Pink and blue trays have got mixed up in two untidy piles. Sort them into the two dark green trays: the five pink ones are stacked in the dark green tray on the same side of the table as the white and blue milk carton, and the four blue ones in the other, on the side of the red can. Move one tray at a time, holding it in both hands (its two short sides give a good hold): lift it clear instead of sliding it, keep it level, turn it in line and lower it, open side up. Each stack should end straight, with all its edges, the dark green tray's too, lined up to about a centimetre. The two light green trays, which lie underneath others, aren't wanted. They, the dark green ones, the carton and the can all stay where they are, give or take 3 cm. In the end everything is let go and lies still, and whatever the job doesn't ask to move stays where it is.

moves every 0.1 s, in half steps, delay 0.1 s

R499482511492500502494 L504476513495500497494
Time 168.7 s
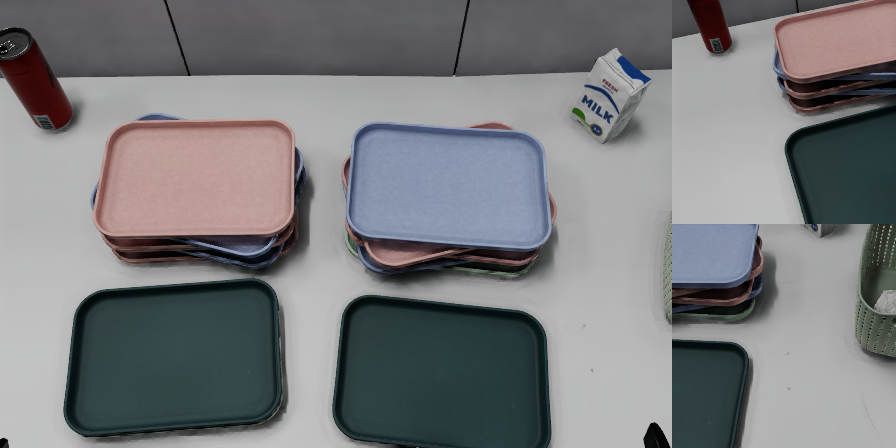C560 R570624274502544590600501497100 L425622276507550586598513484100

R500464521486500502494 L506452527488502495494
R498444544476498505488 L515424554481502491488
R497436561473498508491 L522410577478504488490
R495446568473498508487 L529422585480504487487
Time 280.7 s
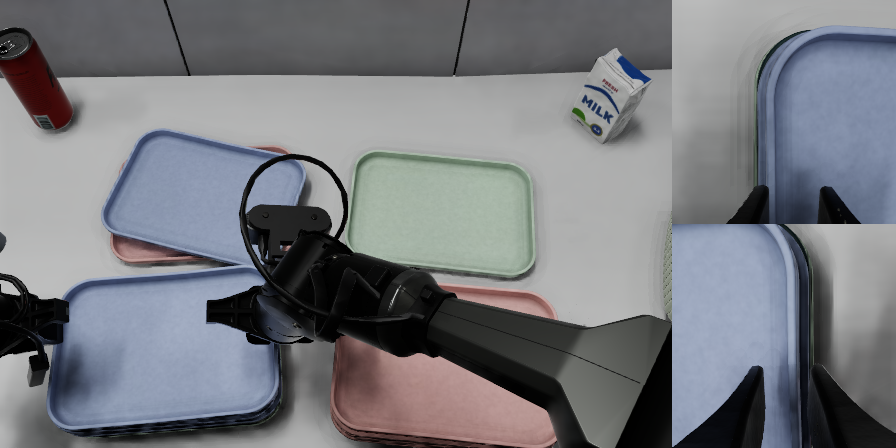C560 R481660312477594525597522507018 L425659309524595521596474509018

R505478559502512501500 L501494556503510503500
R508492562504514499500 L501504562503514503500
R509496568504518499500 L502506572505520503500
R508496558504516501500 L502504564505518503500
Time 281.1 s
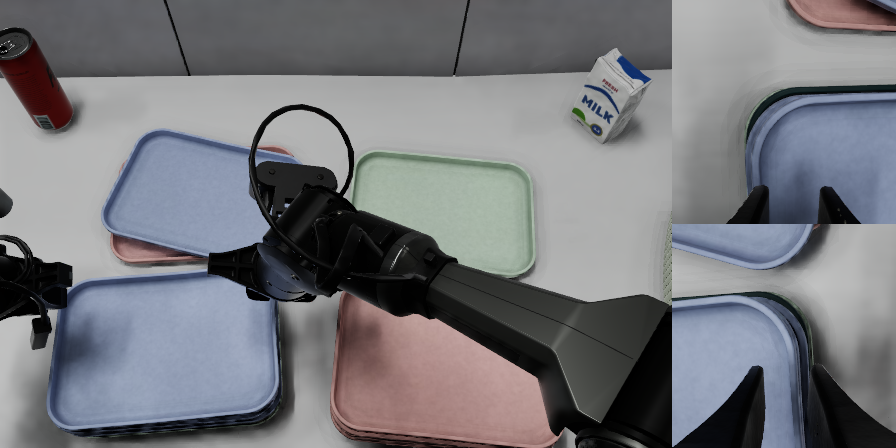C560 R482657323477593529597523502018 L425657318525595521597474504018

R511496559506520500500 L503504570507520502500
R508496558506524500500 L503504576507520502500
R505494553506522500500 L504506572506520500500
R506496550506522498506 L505508576506520500505
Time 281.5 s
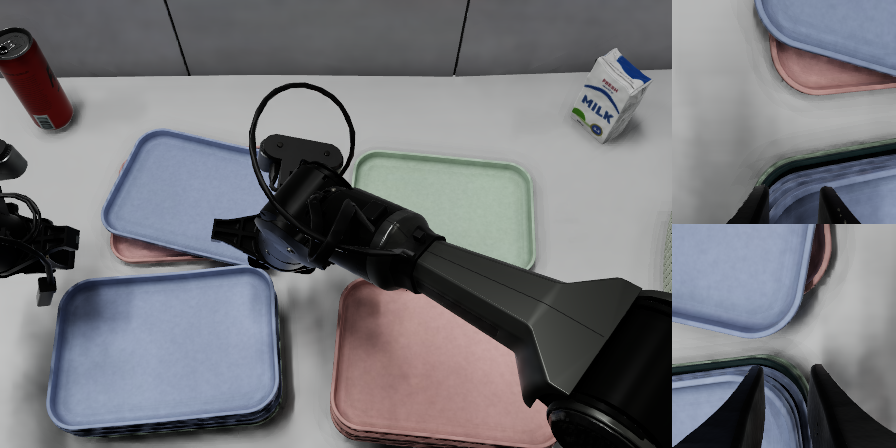C560 R483658332480592534597523493018 L425657330526594523597475494018

R508496548506520498506 L506508579506520500505
R508498550506522498500 L508508587506520500500
R507498554504520499500 L509510589504518501500
R506498559504520499500 L511510588504518499500
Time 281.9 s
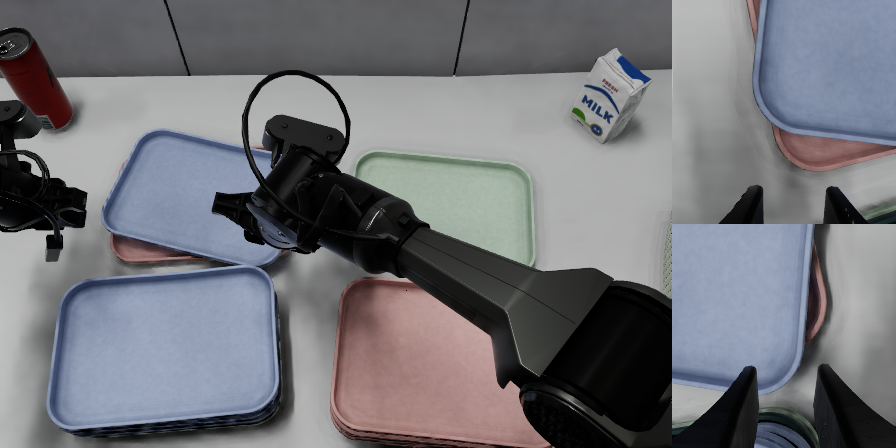C560 R483658339485591539596523483023 L425658343528593525596475485023

R508498556504518499500 L509510583504516499500
R507498540504512499500 L508510558502512499500
R507502538502510499500 L509514547500510500500
R506506536502506499500 L510518541500508500500
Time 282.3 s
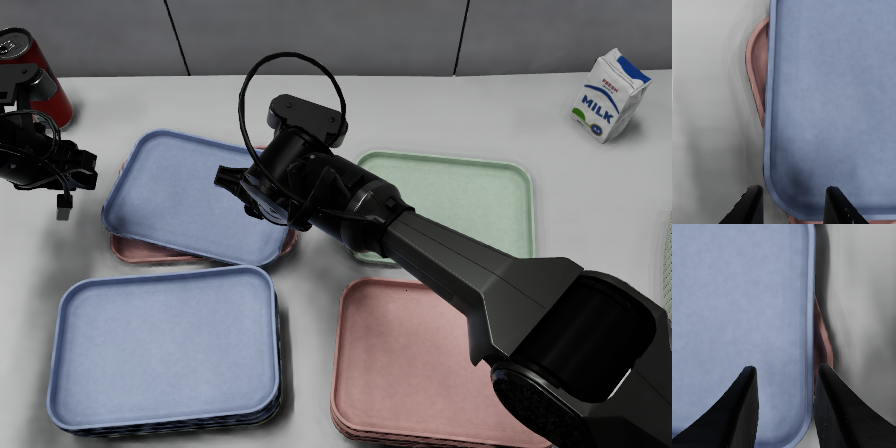C560 R483659347488590543595523477023 L425659356530592526594475478023

R507506538 L509520539501506502500
R508504529 L506516529
R506506519 L506520519
R505510509 L505524509
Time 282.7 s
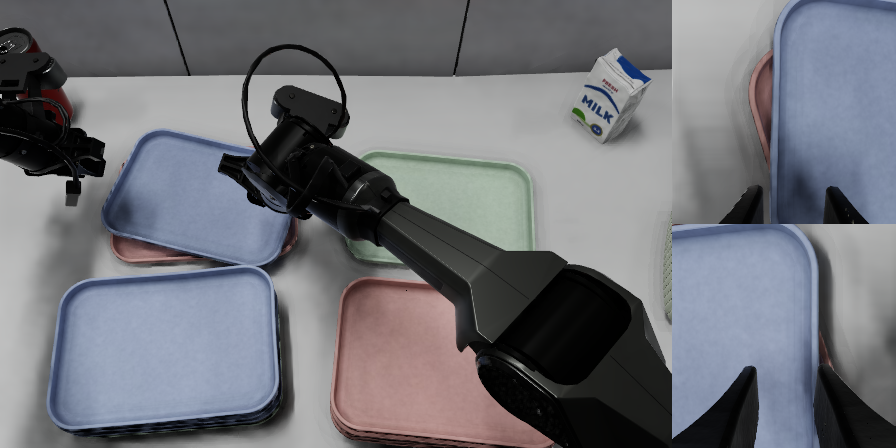C560 R483662352490589544594523475023 L426661361531591526594475477023

R502512506 L504526505
R502512506 L506526505
R502514506 L504528505
R502514506 L504528505
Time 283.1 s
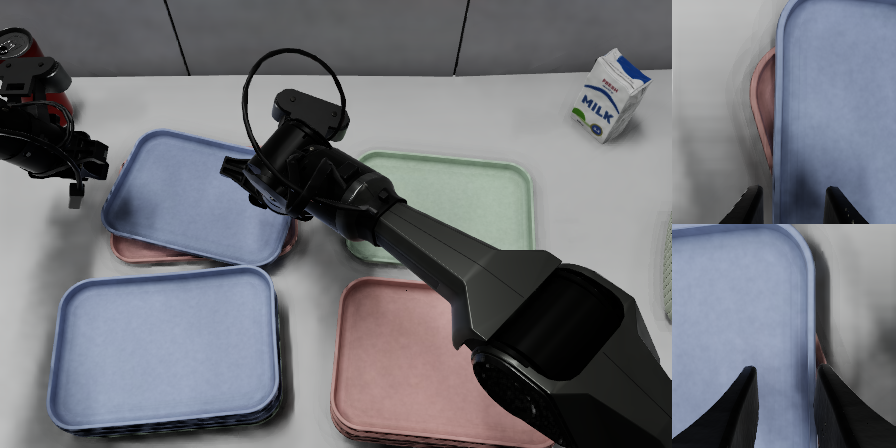C560 R484664352490590543594523475023 L426663362531592525594474477023

R502512506 L504528505
R502508506 L504522505
R502502506 L503516503
R502498506 L505512503
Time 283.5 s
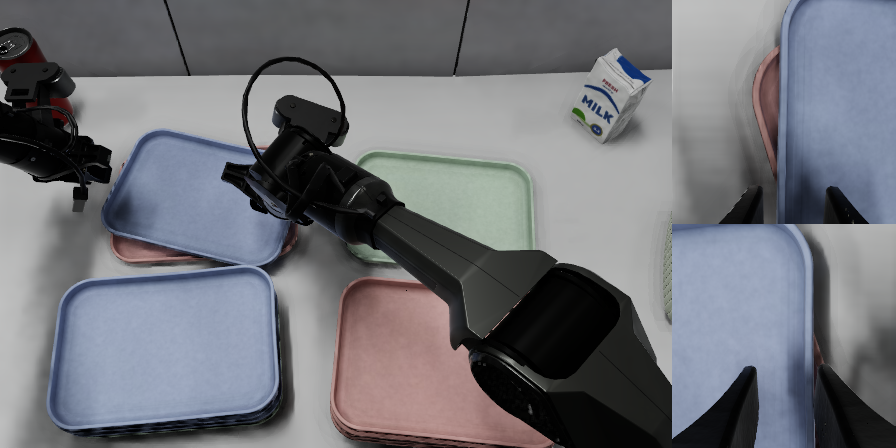C560 R484666352490590543594522475023 L426666362531592525594474476023

R504496505 L505510503
R504496505 L505510503
R504496505 L503510503
R502496506 L503510503
R502496506 L502510501
R502496506 L502508501
R502496506 L502508501
R501496504 L502508501
R501496504 L502508501
R499496504 L502506501
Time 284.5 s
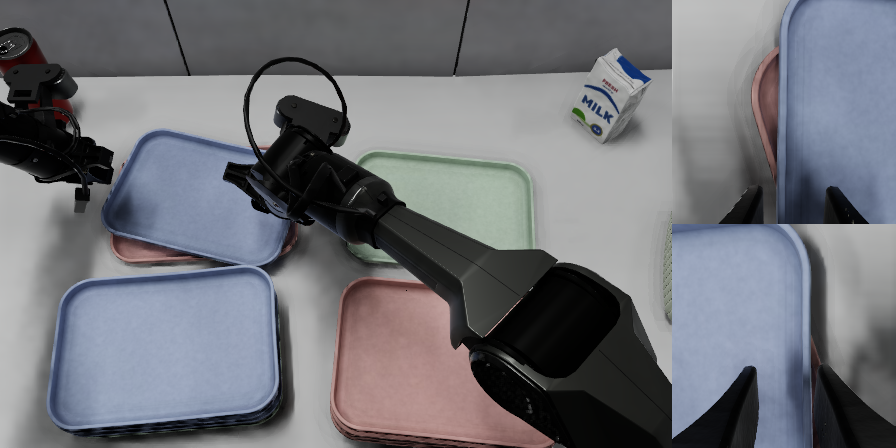C560 R484667353490590543594522475023 L426666362531592525594475476023

R499496504 L500504500
R501496504
R501496504
R501496504
R501496504
R501496504
R501496504
R501496504
R501496504
R499496502
R499496502
R498496501
R499514502501502502500 L501518502
R499532504 L501536504500502500500
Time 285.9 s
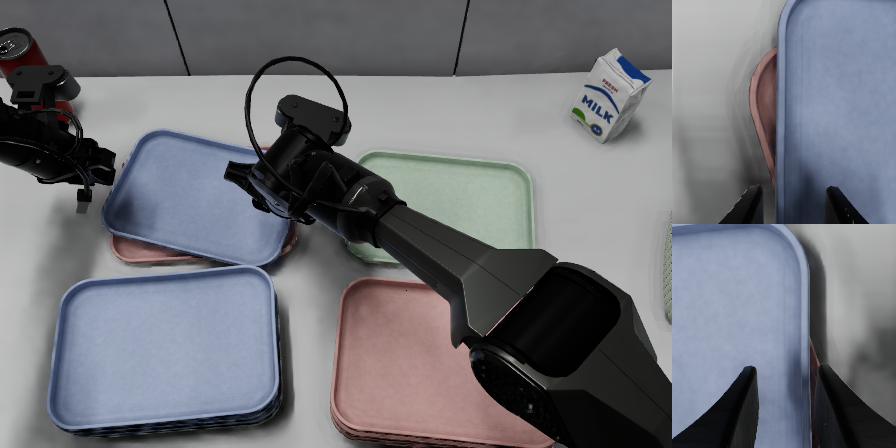C560 R484667353490590543594523475023 L426667362531592525594475475023

R499546504 L503546503
R503552503 L505546503
R502542501 L505532503
R501530502 L503522503
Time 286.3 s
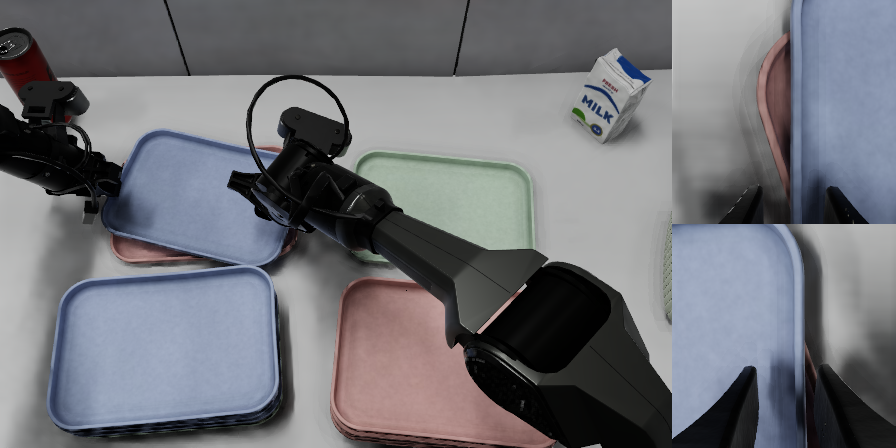C560 R484673354490590543594523474023 L426674362531592524594476474023

R501516502500502500494 L505510503499500498494
R500508500500502500494 L505502503499500498494
R500504500500502500489 L505498503499500498489
R500504500499500498490 L503496503501500498491
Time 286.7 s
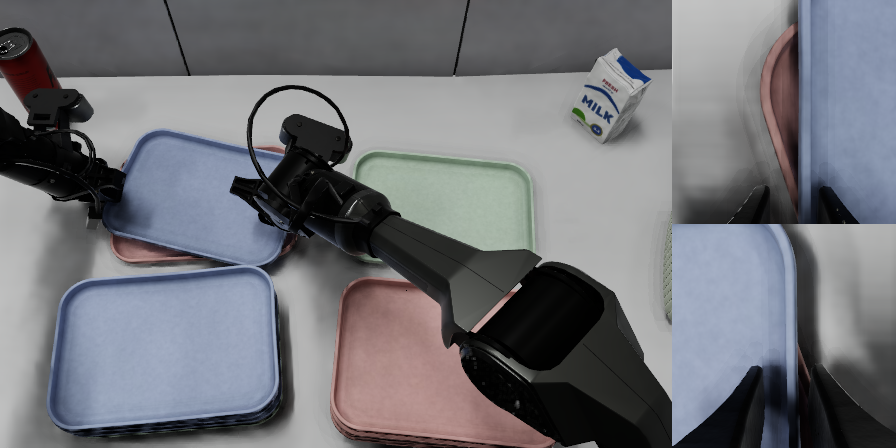C560 R484675354490589544594523474017 L426677362531592523593475474016

R499504498499500498492 L503496503501500498492
R499502498500500500495 L503496503501500498495
R502500499500500500495 L501496504500498500495
R501502498499500498495 L499496502500498500495
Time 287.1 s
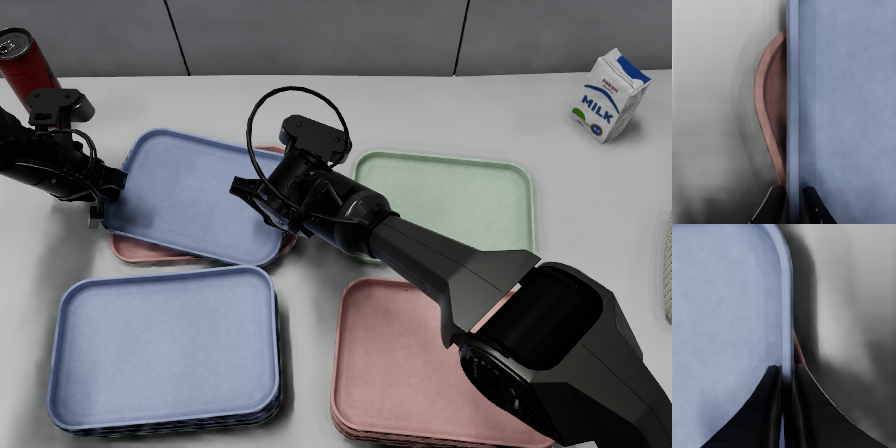C560 R484676354490589544594524474005 L427677362531592523593475474005

L501496502500498500495
L501496502500498500504
R501480498499500498504 L501476502
R501458498 L501454502
R503418497 L501412502
R503380497 L501376502
R503384482 L500382485
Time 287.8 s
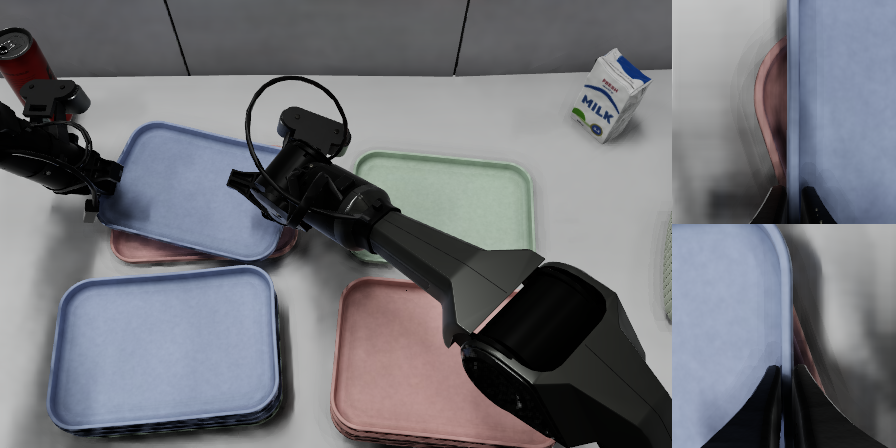C560 R484670354490589544593524474005 L427671363531592524593475474005

R502408470498498501500 L500406471
R503448451498494499500 L498446442499492498500
R501476439498490499500 L494474421498488499500
R500490434498488499500 L492488413498486499500
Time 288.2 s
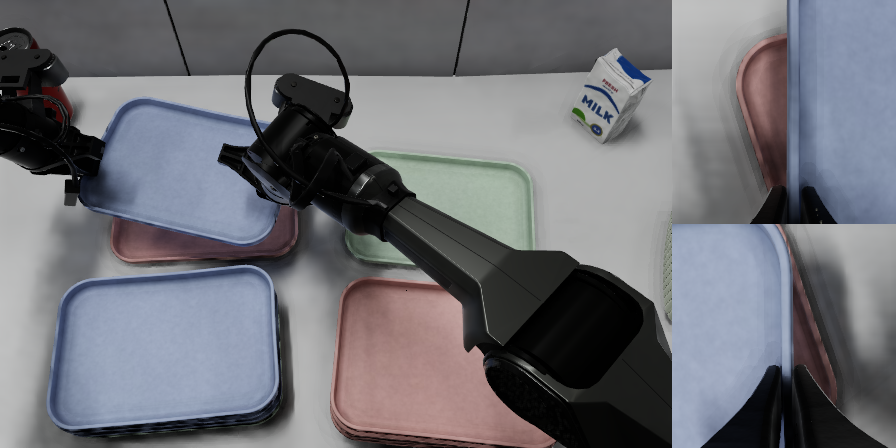C560 R484657350490589544594523475005 L427658357531592524594475476005

R497492440498486501500 L492490415500484500500
R495490445501484502500 L493488417502482499500
R495490447501482502500 L492486415504482499500
R497490461501486502500 L495486441504486499500
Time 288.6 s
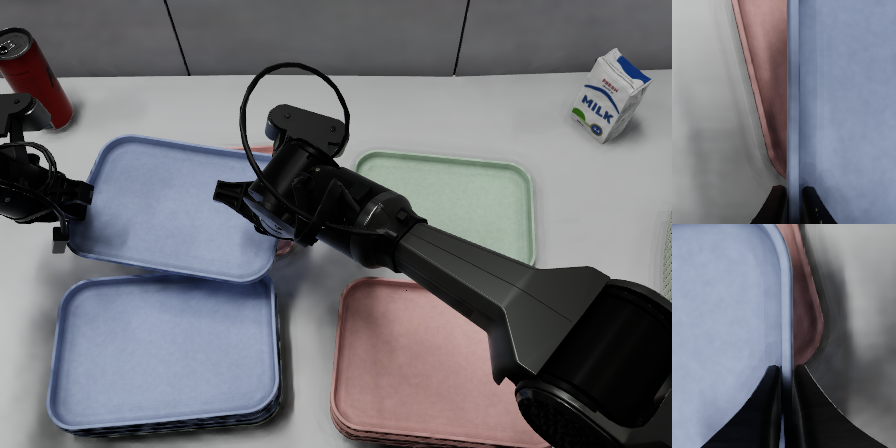C560 R484657340486590542596522483005 L426658342529592525595475484005

R497490461501486502500 L495488441504486499500
R497490459501484502500 L495488433502484499500
R496490451500482500500 L496490420502480499500
R495492462500486500500 L497490440502486499500
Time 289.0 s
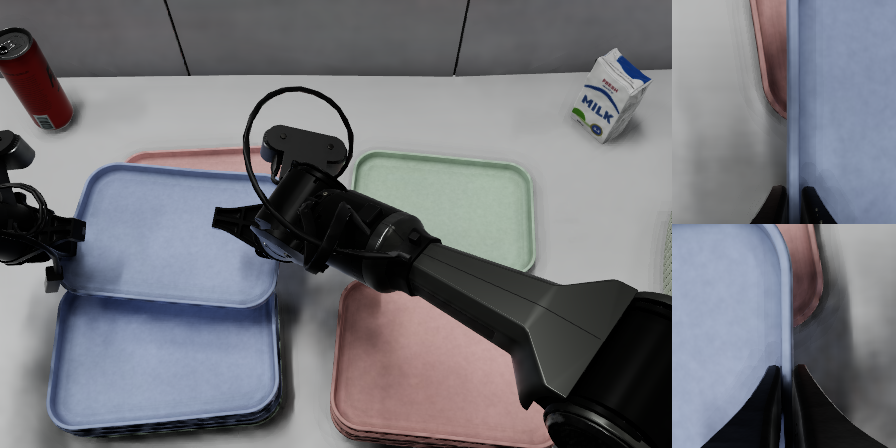C560 R483656333483590541597523491005 L426657331527592528596475492005

R495492460501486502500 L497490438502486499500
R496492456501486502500 L495490433502484499500
R495492445500484500500 L497492418502482499500
R495494460500488500500 L497492440502486499500
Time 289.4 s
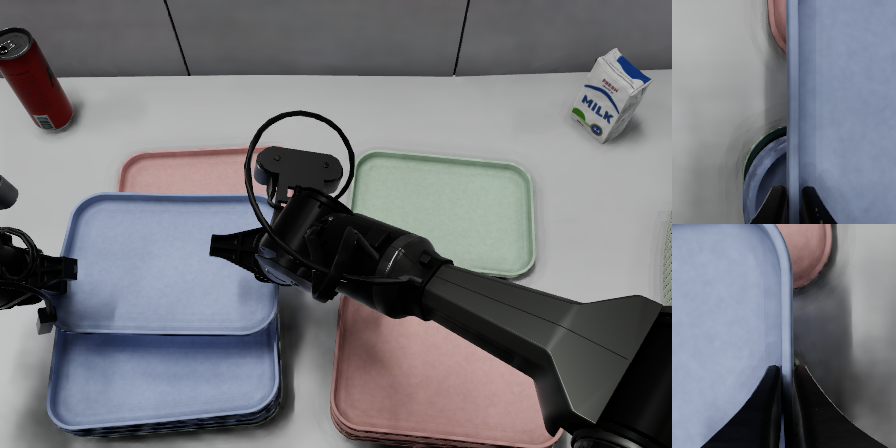C560 R483656326480590539597523499005 L425657319524592530597475499005

R495494460500490500500 L497494445502488501500
R497494459501492502500 L496494449502490501500
R496496457501492502500 L495494447502492501500
R497496461 L496494456502494499500
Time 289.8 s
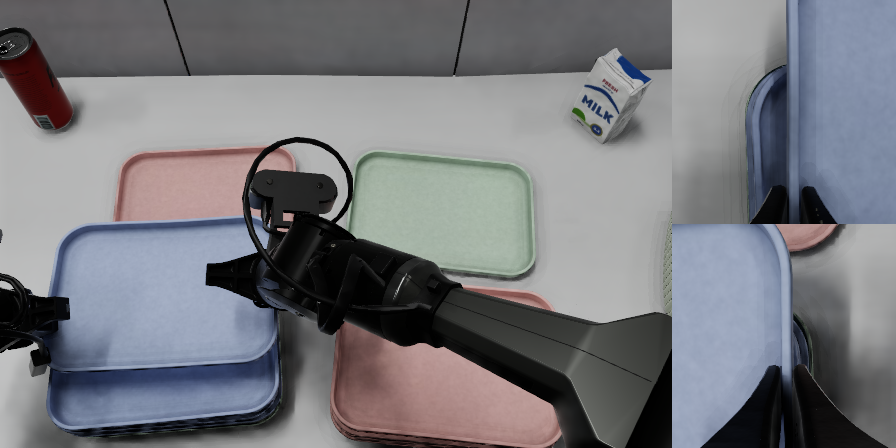C560 R482655320477590538597523505005 L425656309522592532597475505005

R497494468500496500500 L496494464502494499500
R499494475 L497492474
R499498482 L496498480
R499502484 L497502484
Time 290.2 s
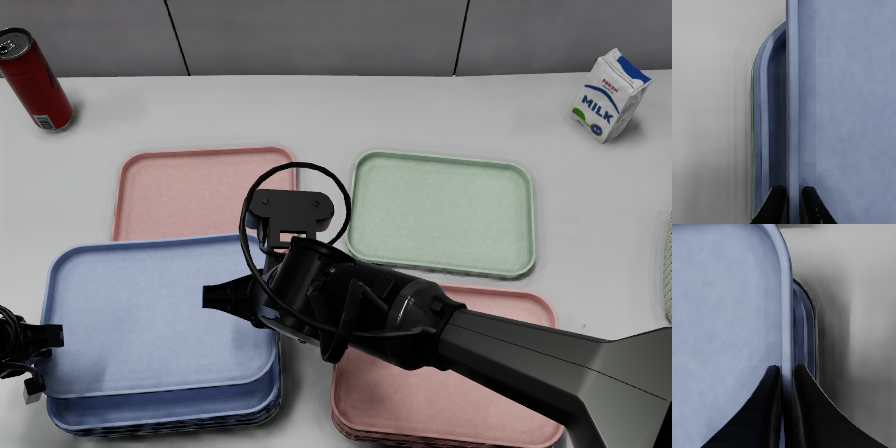C560 R481656316476590538597523508005 L425656304522592532596474508005

R501506483 L498504486
R501506483 L499506488
R502506485 L499506488
R501504487 L497504490
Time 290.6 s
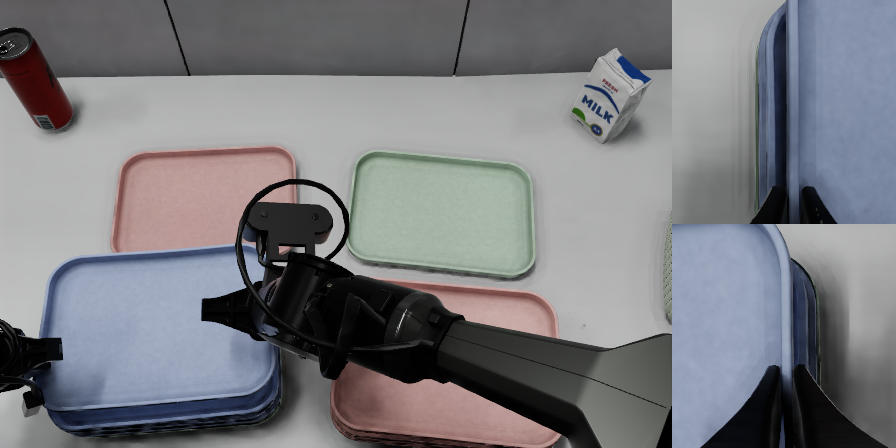C560 R481657313476590537597523507005 L425658301522592532596475508005

R502500491 L498500494
R501496496
R501496498 L501496502
R502494499 L499494502
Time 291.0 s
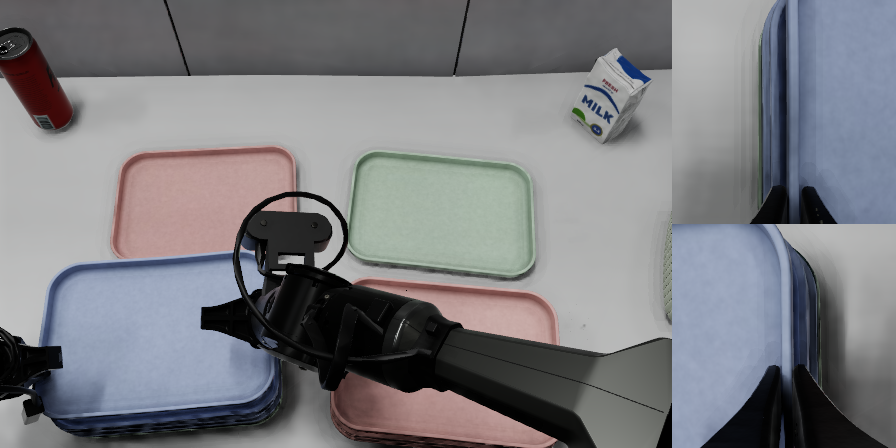C560 R481658312476590537597523507005 L425659300522592532596475508005

R502494499 L499494502
R502494499 L499494502
R502494499 L499494502
R501494498 L499494502
R501496498 L499494502
R502496499 L501494502
R502496499 L501496502
R502496499 L501496502
R502496499 L499496502
R501496498 L499496502
R501496498 L499496502
R502496499 L501496502
R502496499 L501496502
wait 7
R501510498498498501500 L499508498
R501520496 L500518494500498500500
R501526496 L500524494
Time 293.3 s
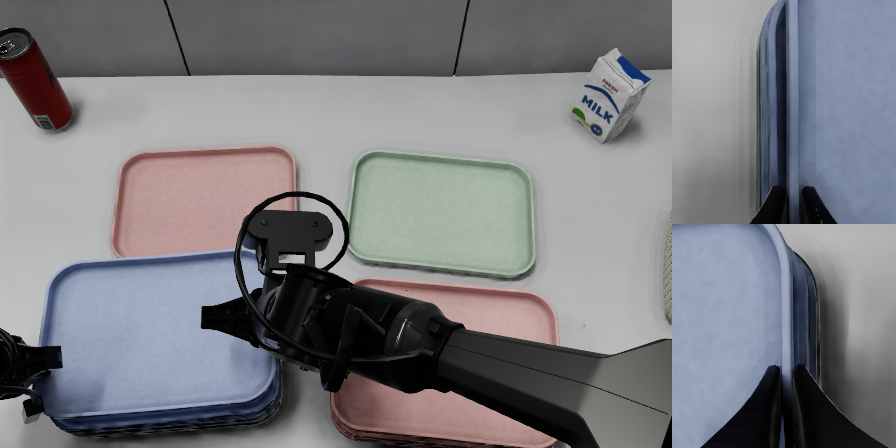C560 R481658312476590538597522508005 L425659300522592533596474508005

R499530498 L499524496
R498526501 L498520501
R496526501 L497518503
R497520503500498500515 L495514506501498504514
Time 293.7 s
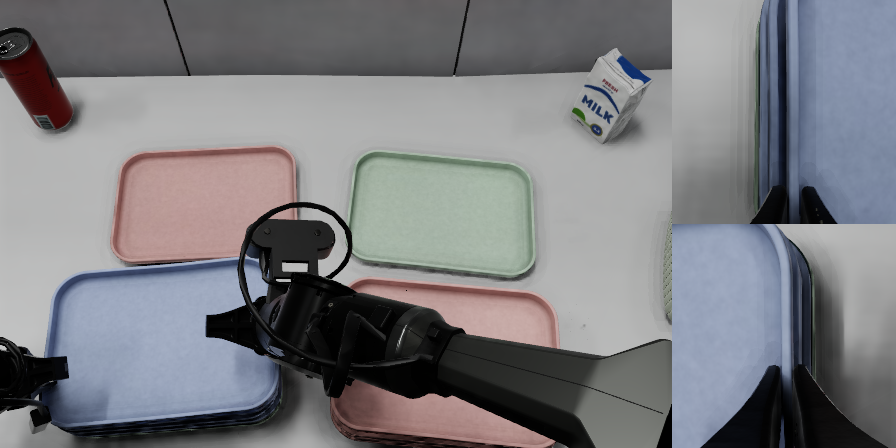C560 R482660311476590537597523509005 L426662298522592533596474509005

R497516503500498500515 L495510506501498504514
R497514503500498500510 L497506503499498502509
R497514503 L501508496
R497514503 L503508495
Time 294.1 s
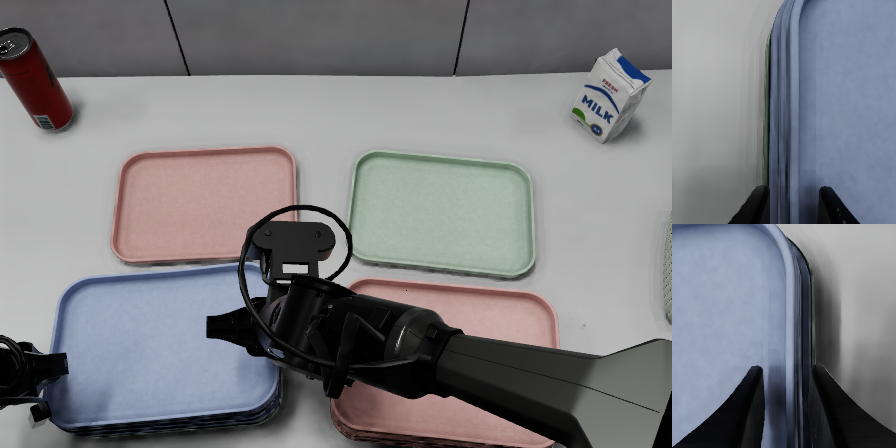C560 R482661311476590537597523508018 L424662300520591535596475510018

R497514503 L503508495
R497492503 L505488494
R496470501 L503466495
R499452511 L506450505
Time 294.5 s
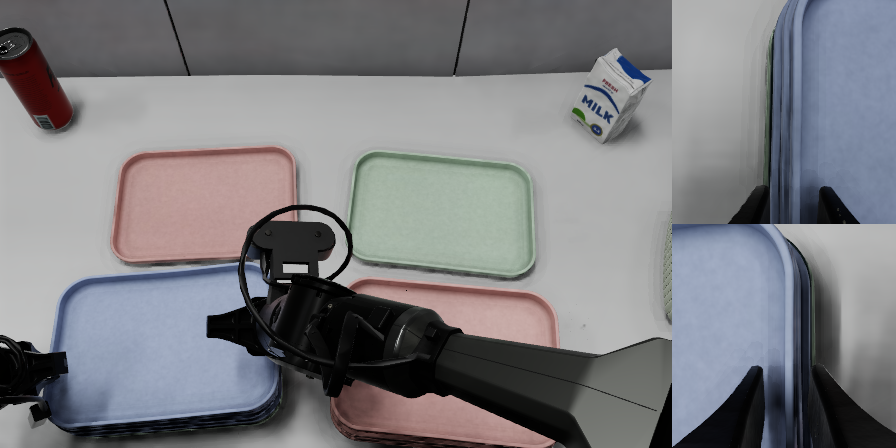C560 R482661311476590537597523508018 L424661300519591536596475511018

R499438519 L506446513496504499500
R503450545 L507466540493504498500
R505468567501500502500 L508484564493506498500
R505484561 L506498559493506498500
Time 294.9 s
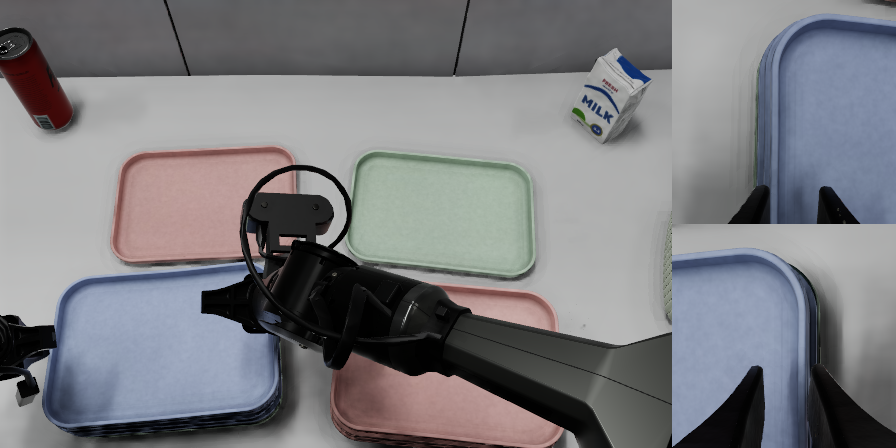C560 R481654316475589537597523508018 L425653304520591535596475510018

R504498565499500498500 L508506562489506499500
R503504568 L506506573490504501500
R502502564499500498500 L508506571492504500500
R504502565 L506508571490506501500
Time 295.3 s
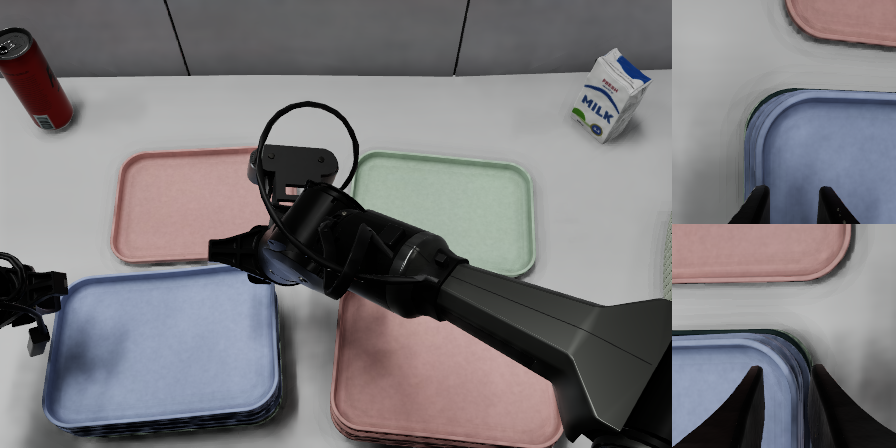C560 R482653327475589538597524507018 L425653316521592531596475509018

R504502565 L507510575489506499500
R502504566 L508510579487506499500
R504510565499500498505 L508518577487506499506
R503516562499500498505 L508524577487506499506
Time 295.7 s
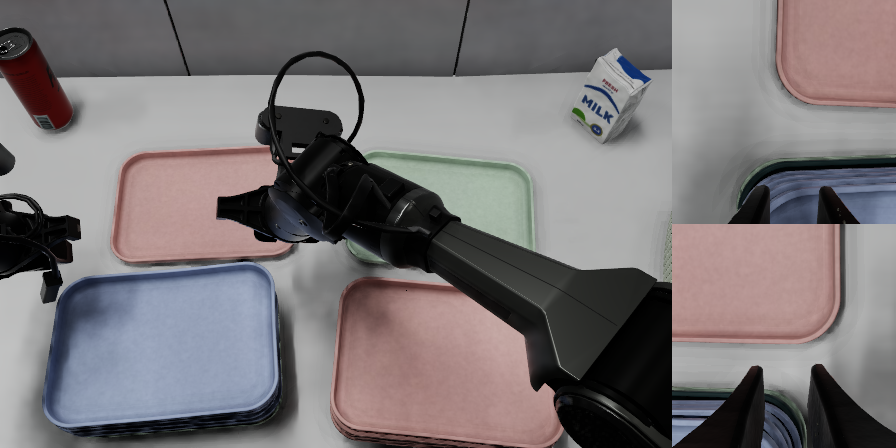C560 R483653340476589538597524506020 L426654331522593528596475508020

R503520560 L506528577489506499500
R500516544 L506524557490506501500
R501518546 L508526556490506501500
R500520550498500501500 L508530562490506501500
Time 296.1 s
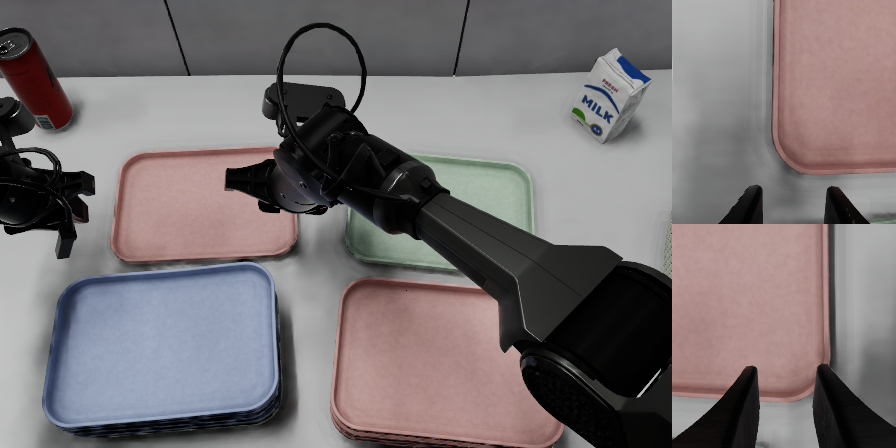C560 R484656348477589539597523505023 L426656343523594525596475507023

R502522558 L508534573490506501500
R502518543 L508528550492504500500
R502520537 L507530540494504500500
R500522535 L507532533494504500500
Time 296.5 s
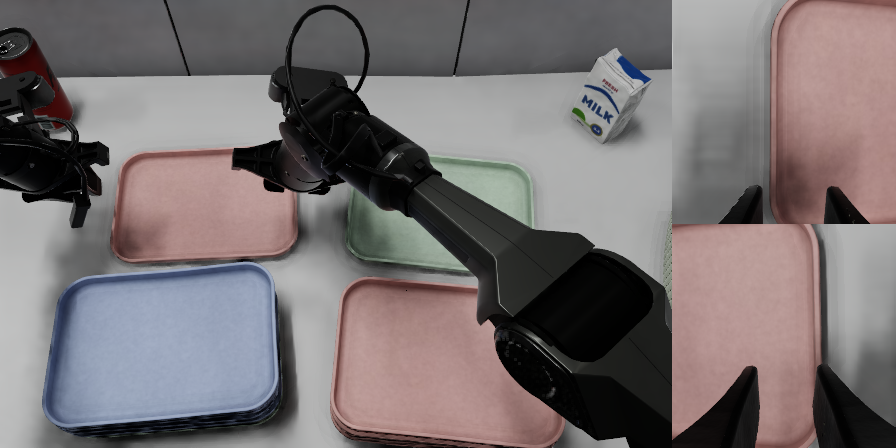C560 R485660357477589539597523504023 L426660353523595522597475506023

R497522534 L508534535494504500500
R500520529 L508530529494504500500
R501522516 L508530514494502500500
R498520509 L507530504494502502500
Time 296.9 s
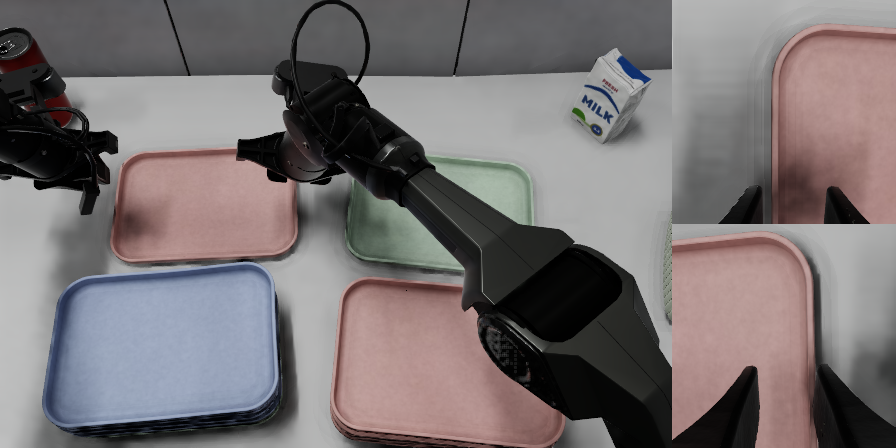C560 R485664362477589538597523504023 L426664360524595522597475506023

R497520503 L506530498
R495516504 L506528498
R493516504 L504528501
R495518504 L504528501
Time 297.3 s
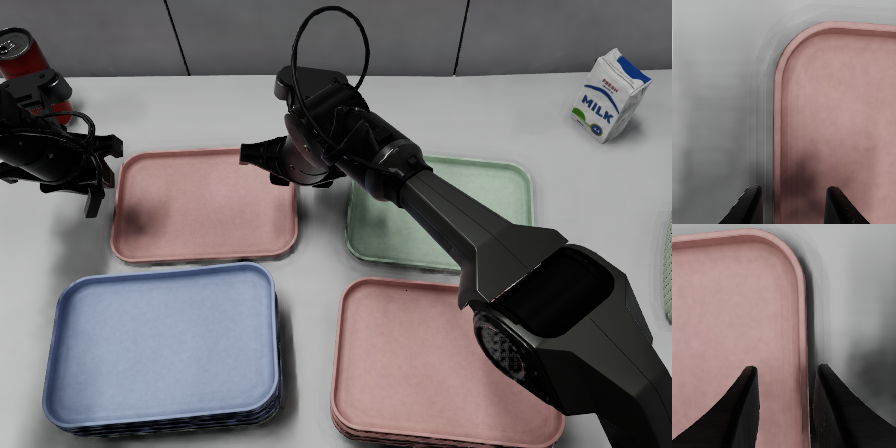C560 R485667363477590538597523504023 L426667360524595520597475507023

R495520504 L506530498
R497514503 L505524496
R497508503 L507520496
R496504501 L507514496
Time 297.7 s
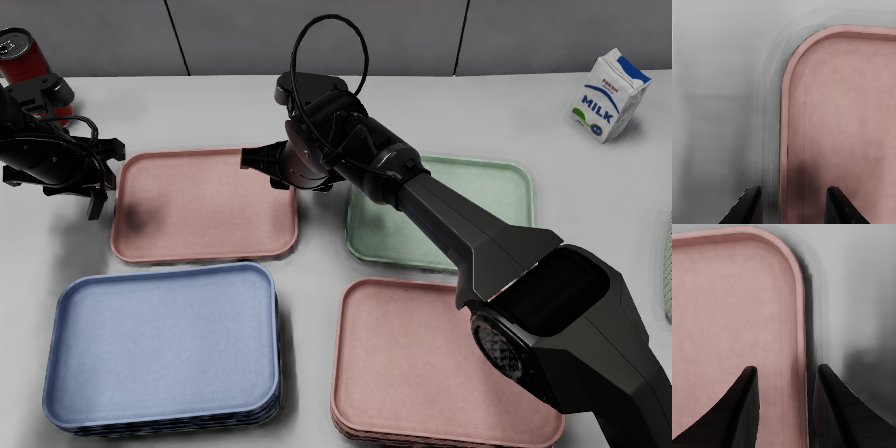C560 R485669363477590538597523504023 L426670361523595521597475507023

R496502501 L507514496
R494502502 L507512496
R494502502 L507512496
R494502502 L507512496
R494500502 L507512496
R494498502 L507512496
R494498502 L505510496
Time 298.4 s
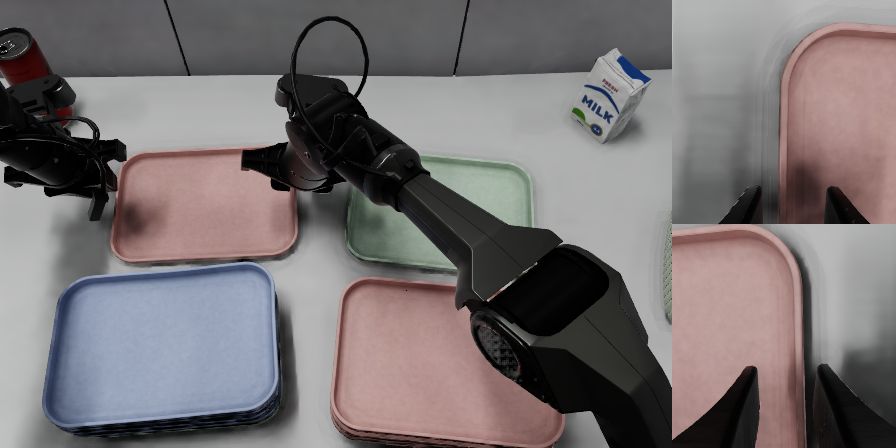C560 R485670363477590537597523504023 L427670360523595520597475507023

R497496503 L503508497
R497496503 L501504498
R497496503
R497498503
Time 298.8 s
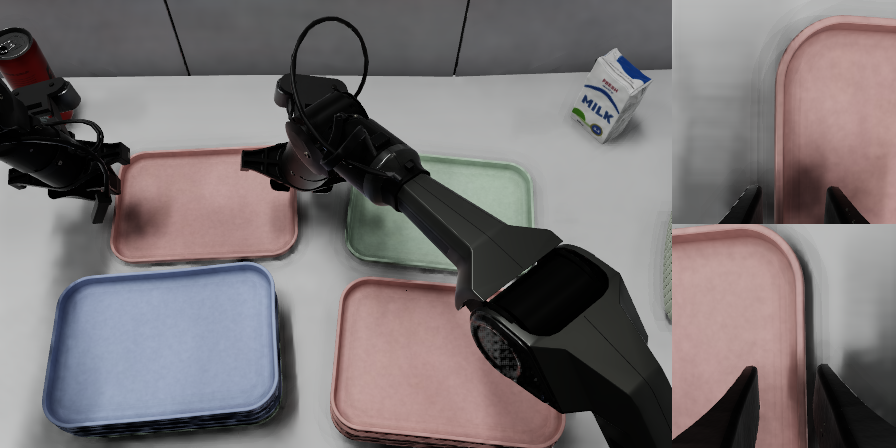C560 R485670363477590537597523505023 L427671360523595519597475506023

R497496503
R497496503
R499496502
R496496501
R499498502
R499496502
R498496501
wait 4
R498516501 L500516500
R498534499 L500534500500502500500
R498546499500502500500 L500544500
R499552498 L500548500
R499544498 L502536501
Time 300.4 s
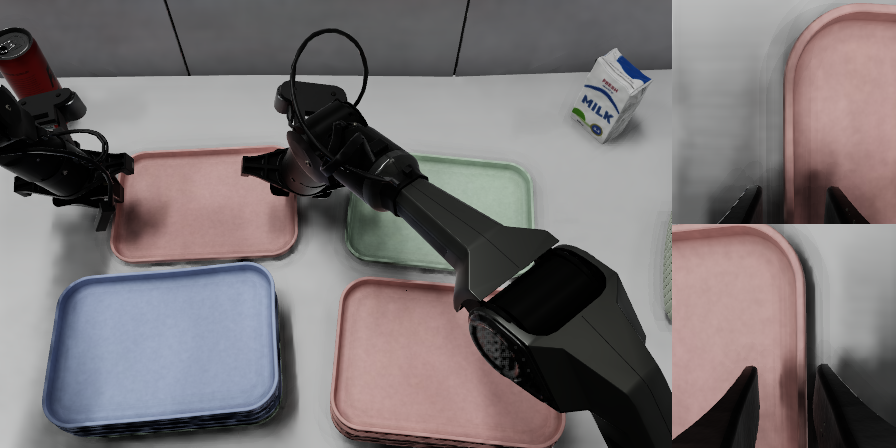C560 R484674363476589538597524505023 L427676360523596519597476505023

R499534498 L501524502
R500518500500502500494 L501512502499498498494
R500512500502502499494 L501506502499498498494
R502508499501500498489 L501502502499498498489
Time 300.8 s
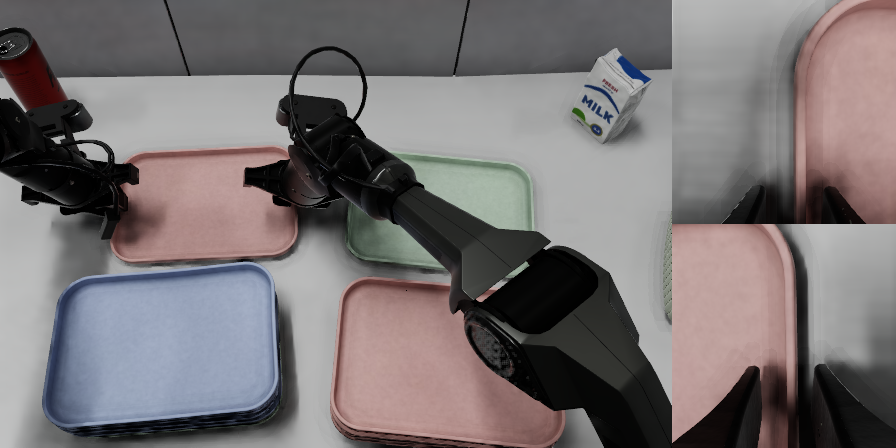C560 R484679363476589538597524505019 L427680360523596518597476505020

R501506498499500498491 L501500502499498498490
R502504499499500498492 L501500502499498498492
R502504499499502498495 L501500502501498498495
R502504499499502498495 L501500502501498498495
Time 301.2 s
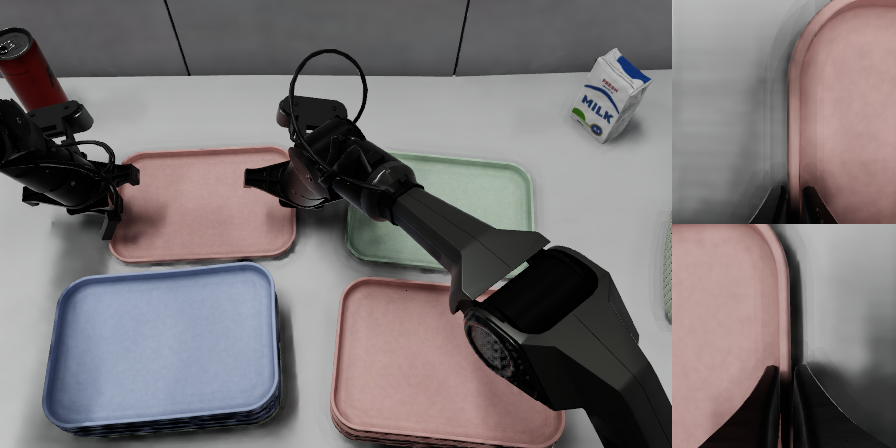C560 R484679363476589538597524505005 L427681359523596518597476505005

R501504498 L501500502499498498495
R502504499 L499500502499498498495
R502504499 L499500502499498498504
R502484499499500498504 L501480502
R501466498 L501460502
R515436496 L512430499
